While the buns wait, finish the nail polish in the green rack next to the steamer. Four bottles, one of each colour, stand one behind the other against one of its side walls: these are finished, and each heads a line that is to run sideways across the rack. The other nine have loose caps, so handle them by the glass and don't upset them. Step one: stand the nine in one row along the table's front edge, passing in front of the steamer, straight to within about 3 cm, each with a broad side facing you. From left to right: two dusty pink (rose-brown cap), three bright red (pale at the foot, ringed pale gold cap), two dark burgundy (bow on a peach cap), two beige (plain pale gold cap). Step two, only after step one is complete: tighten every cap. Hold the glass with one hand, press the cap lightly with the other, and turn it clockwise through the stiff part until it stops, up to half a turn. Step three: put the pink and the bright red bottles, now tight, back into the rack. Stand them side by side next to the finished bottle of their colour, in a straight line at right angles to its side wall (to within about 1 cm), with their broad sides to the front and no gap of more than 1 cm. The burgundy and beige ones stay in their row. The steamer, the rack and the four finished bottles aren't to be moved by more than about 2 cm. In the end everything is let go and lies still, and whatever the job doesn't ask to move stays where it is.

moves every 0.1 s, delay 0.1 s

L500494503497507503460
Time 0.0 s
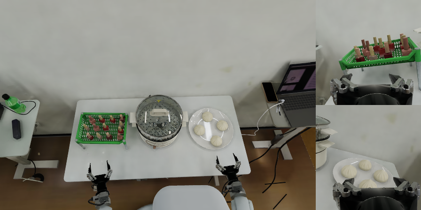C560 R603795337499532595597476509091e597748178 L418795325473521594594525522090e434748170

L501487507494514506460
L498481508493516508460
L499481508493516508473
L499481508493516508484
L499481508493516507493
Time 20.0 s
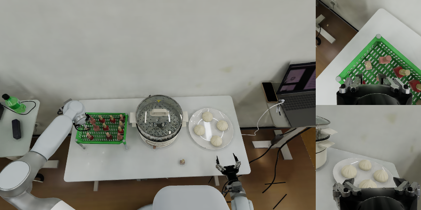C560 R603795337499532595597476509091e597748178 L394780375483596520575499566038e383683278

L494499502500498499500e498513499
L496500502e497516499
hold
hold
hold
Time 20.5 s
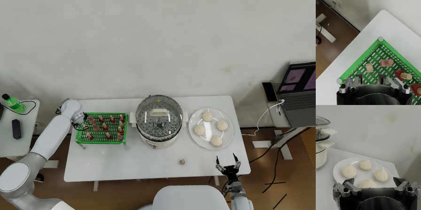C560 R603795337499532595597476509091e597748178 L392780376484597520574498567038e383686278

hold
L499513503499494500505
L499527507500488500505
L499533505499488500500
L496530502499490500500e506525509
L495523503500492500500e504526506
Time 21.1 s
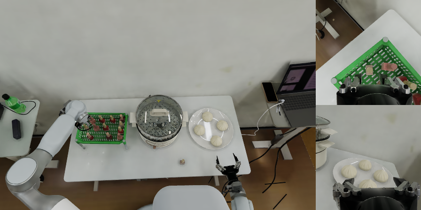C560 R603795337499532595597476509091e597748178 L391789378481597517564499577042e386690282

L500515501500495499500
L500511502
L499510503
L498511502e502513501
L498510501e501513500
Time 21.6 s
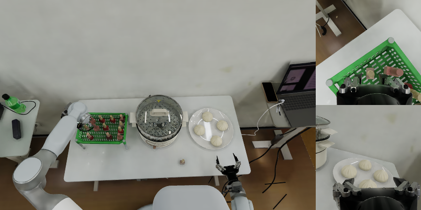C560 R603795337499532595597476509091e597748178 L390796379480597516559499581042e387696284

L501510500
L500508501
L500507502
L500508502
L500505501
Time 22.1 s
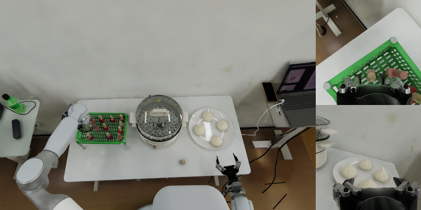C560 R603795337499532595597476509091e597748178 L389800379480597516559499581042e387700284

L501503500
hold
hold
hold
L501501500500500500473
L500500500500500500473
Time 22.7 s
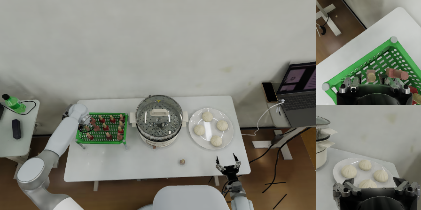C560 R603795337499532595597476509091e597748178 L389801380480597516559499581039e388700285

L500500500500500500480
L500500500500500500495
L500500500500500500495
L500500500500500500495
L500485500500500500505
L500470500
L501453503
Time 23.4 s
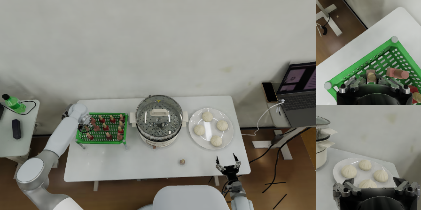C560 R603795337499532595597476509091e597748178 L389799379480597515559500581020e387699284

L502446503
L510449501501507500500
L518455498501513500500
L529473493501515499500
L534486491501515499500
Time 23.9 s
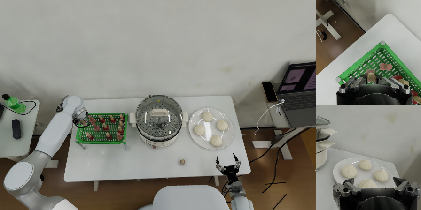C560 R603795337499532595597476509091e597748178 L393777378481597517568500574020e384692280

L529495491500513500500
L529497491500513500500
L532498489500515500500
L529499490500513500500
L529499490501512500500
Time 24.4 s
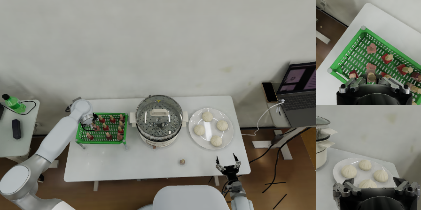C560 R603795337499532595597476509091e597748178 L408775374486597521583500555020e382691277

L531499489501514500500
L529499490500513500500
L529499490500513500500
L532499489500515500500
L529499490500513499500
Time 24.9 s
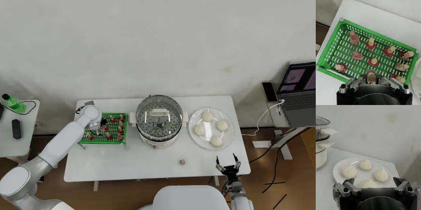C560 R603795337499532595597476509091e597748178 L423776369491597524594500535020e382691277

L529499490500512500500e502489503
L532499489500514500500e503487505
L528498490500513500500
L527498490501513500500
L532499489501515500500
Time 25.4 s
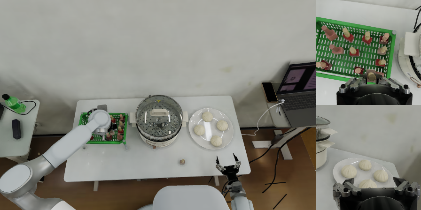C560 R603795337499532595597476509091e597748178 L438776364498597525599499511020e384687279

L530499489500513500500e506490507
L529500490500512500500e507487509
L530499490500514501500
L527500490500513500500
L528503490500513500500
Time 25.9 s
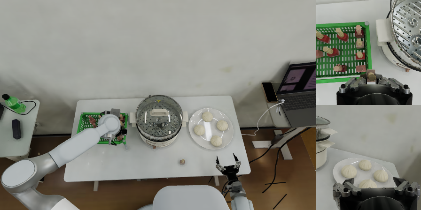C560 R603795337499532595597476509091e597748178 L453777360504597525599499489020e386684283

L529505489500514501500
L525505490500512501500
L523508490500512501500
L527512489500515500500
L524511490500513500500
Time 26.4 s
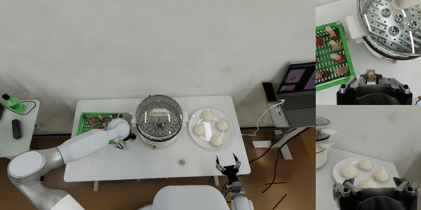C560 R603795337499532595597476509091e597748178 L467780356510597524594499467020e392676289

L521512491500512501500
L527515490500514501500e521488517
L523514489500512500500e522486516
L521513491500512500500
L525515491500514501500
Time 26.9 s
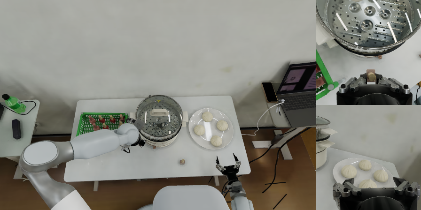C560 R603795337499532595597476509091e597748178 L480787352515597521584499446020e402671297

L523515491500512501500e525491516
L524515491500512500500e529487516
L523515493501514501500
L521513493500511500500
L523515491499511500500e530492514
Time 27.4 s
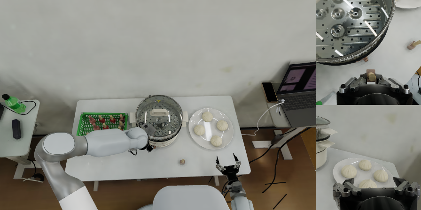C560 R603795337499532595597476509091e597748178 L493795347519597517569500427020e414669305

L528516491500514500500e539489516
L521513494501512501500
L520513494501511501500
L526516491500514500500e536499512
L525514491499512500500e535496510
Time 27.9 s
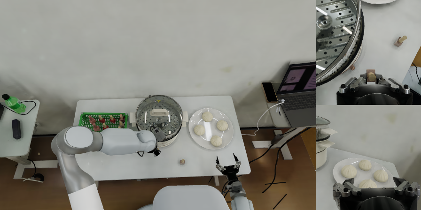C560 R603795337499532595597476509091e597748178 L506803343522597512551499414020e427669311

L520514495501512501500
L525516494501513500500
L523515490499511500500
L524515492500512500500
L528516493501514499500
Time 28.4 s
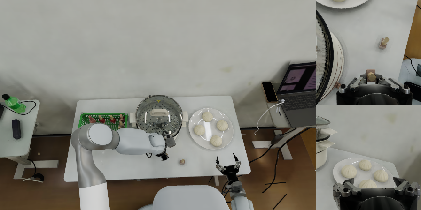C560 R603795337499532595597476509091e597748178 L518810339524597507530499405020e442672316

L524515491500511500500
L521517493500511500500
L522520494500512500500e516524505
L520520493499511500500e512527505
L514518496499505500500
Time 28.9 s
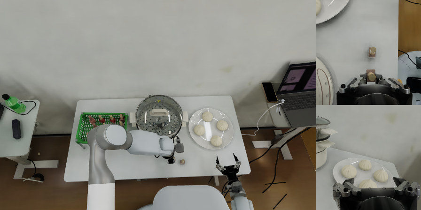C560 R603795337499532595597476509091e597748178 L531819335525597501507499400020e453680319

L508517499
L503515500e497520501
L502513500e493519501
L503510500
L503507500
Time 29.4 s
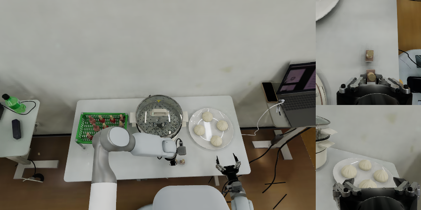C560 R603795337499532595597476509091e597748178 L534827334524597500504499400020e454689320

L502507501
L502507501
L502507501e497511500
L502506501e496511500
L502503500
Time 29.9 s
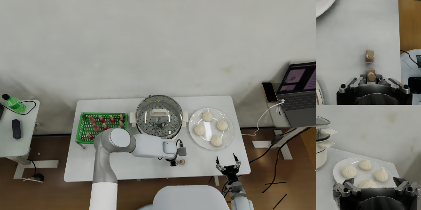C560 R603795337499532595597476509091e597748178 L534831334525597500504499400020e455693320

hold
L498501499
L498501499
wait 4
L499501500500500500519
L499501500500500500519
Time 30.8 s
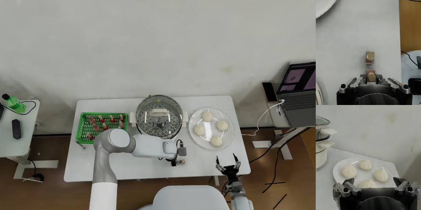C560 R603795337499532595597476509091e597748178 L535831334525597500504499400022e454694320

L499500500500500500514
hold
hold
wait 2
L490483501
L479467500
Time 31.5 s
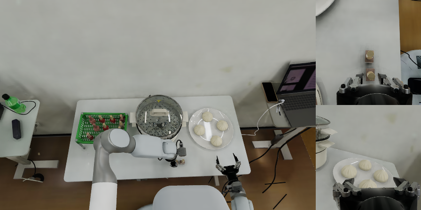C560 R603795337499532595597476509091e597748178 L534830333525597500504499400038e452693320

L470459503
L467460503
L461465509
L458470512500501501500
L462476513e481468489
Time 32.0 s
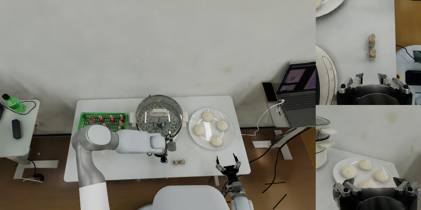C560 R603795337499532595597476509091e597748178 L517813336525597500504499400038e438677316

L468481513e488471490
L469484512501501501500
L468484512
L470483511500500501500
L471484512
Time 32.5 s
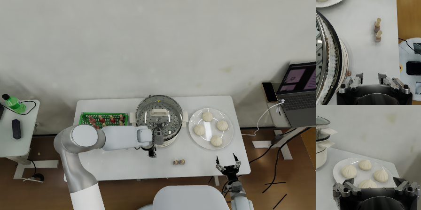C560 R603795337499532595597476509091e597748178 L500803342523597500503499400038e429665311

L471484512500501501500
L469484513e492481489
L470484514e493482489
L468484514501500502500
L468483514
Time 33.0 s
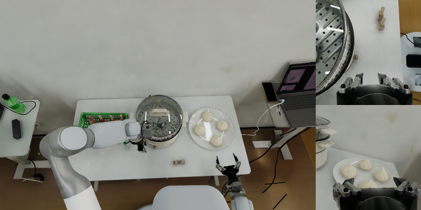C560 R603795337499532595597476509091e597748178 L485796347522598499502499400038e424656305

L471483514
L469484514
L468485513500500501500
L469485514
L469487514
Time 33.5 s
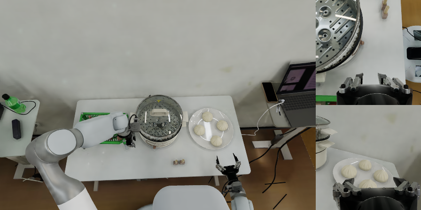C560 R603795337499532595597476509091e597748178 L470788352520598499501499400038e418652299

L467489514501501501500
L467490513
L467491514e487503493
L465493514e486505494
L466495513500500501500
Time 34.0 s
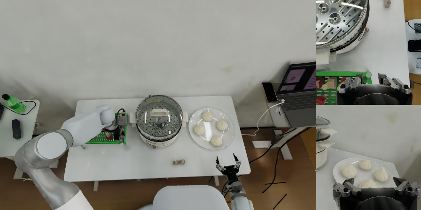C560 R603795337499532595597476509091e597748178 L454783358519598499499499400038e412650295

L466496512
L466496513
L467498512
L478499507
L483500505500500501500
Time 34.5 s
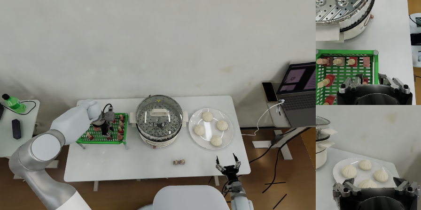C560 R603795337499532595597476509091e597748178 L438781363518598499499500400038e408652293

L484499505
L483500505
L486500504
L489500503
L491500502
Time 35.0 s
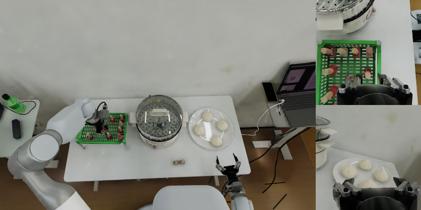C560 R603795337499532595597476509091e597748178 L431780366518598500499500400038e407653292

L492501502
L492501502
L492501502
L493501501
L496501500
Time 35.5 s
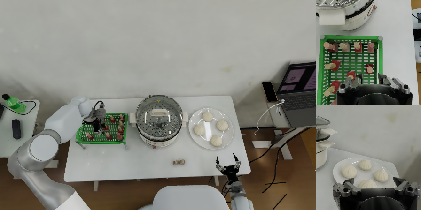C560 R603795337499532595597476509091e597748178 L427780367518598500499500400038e406654293

L498501499
hold
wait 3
L502515499499503501500
L503528499499504501500
L506533499499504500500
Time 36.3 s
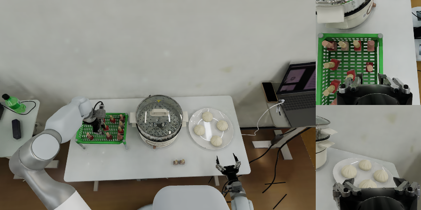C560 R603795337499532595597476509091e597748178 L426783367517599499497499400038e407656294

L505528500500504500500
L505522500500503500500
L503512500
L502510501
L503510502
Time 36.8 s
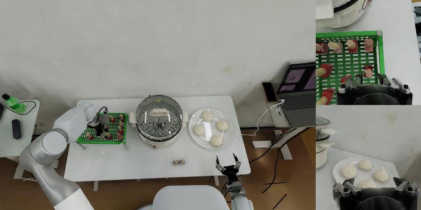C560 R603795337499532595597476509091e597748178 L428795366517599497492498400038e409662299

L504511500
L503509501
L503508502
L503507501
L503507501
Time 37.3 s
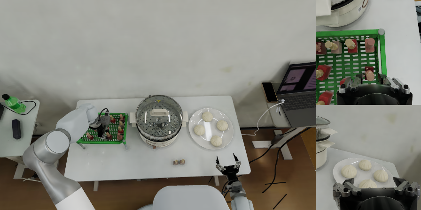C560 R603795337499532595597476509091e597748178 L428799366517599497492498400038e409665300

L503507501
L502504501
L502501501
L501499502
L501499502
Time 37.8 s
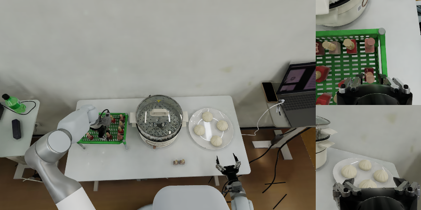C560 R603795337499532595597476509091e597748178 L429801366517599497492498400038e410666301

hold
hold
L501500500500500500479
L501500500500500500479
L500500500500500500485
